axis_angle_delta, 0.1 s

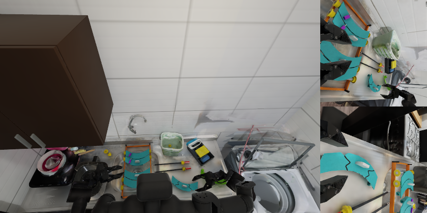R 247 -331 68, -13 77 -62, 99 17 0, 68. L 309 242 217, 41 -78 -47, -88 -47 0, 40. Camera -107 -14 1352, 70 -3 -72, -1 -100 3

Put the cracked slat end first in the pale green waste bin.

right position: 0.0 -0.2 -0.2; rotation: -0.50 -0.07 -0.86 0.3; gripper: 6.9
left position: 0.0 0.0 0.0; rotation: -0.82 -0.28 0.50 0.1
